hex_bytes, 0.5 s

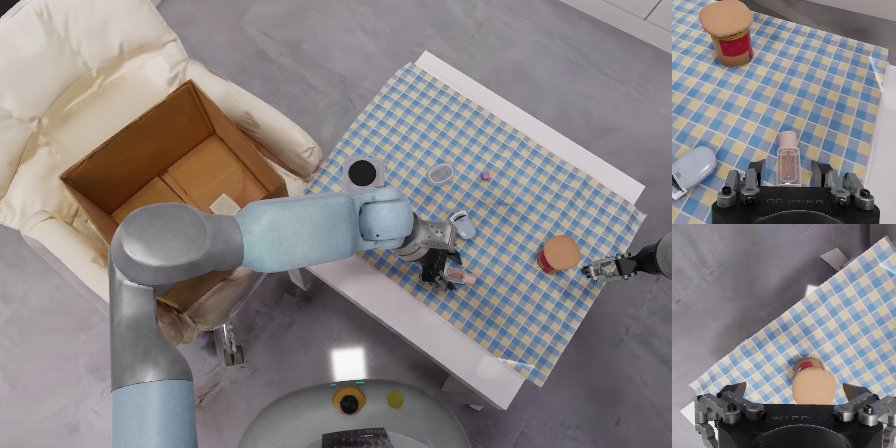R 474 925 202, -4 99 16, -96 1 -27, 103. L 238 1058 207, 56 82 -15, -27 0 -96, 51. Camera 1075, 0 96 28, 100 0 0

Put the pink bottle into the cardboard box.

8008008008008008000077F47FC7F5800800800FFF
